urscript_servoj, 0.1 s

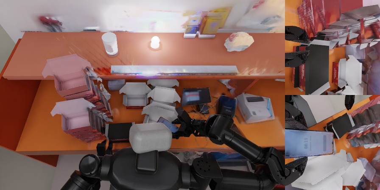R joints -69 -90 55 -150 -94 55 7, 297 -137 305, 26 57 -78, 90 -44 -2, 74. L joints 81 30 1 -157 24 8 35, 214 260 173, 82 11 -56, 14 -99 1, 18. Camera -101 19 1321, 52 3 -85, 9 -100 2
servoj([-1.2076, -1.5670, 0.9632, -2.6168, -1.6400, 0.9544, 0.1296]) # right
rq_move(50) # right
servoj([1.4169, 0.5182, 0.0228, -2.7380, 0.4255, 0.1365, 0.6099]) # left
rq_move(206) # left

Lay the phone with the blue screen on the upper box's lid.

servoj([-1.2684, -1.4367, 0.9099, -2.5939, -1.6873, 1.0180, 0.1360]) # right
rq_move(90) # right
rq_move(203) # left
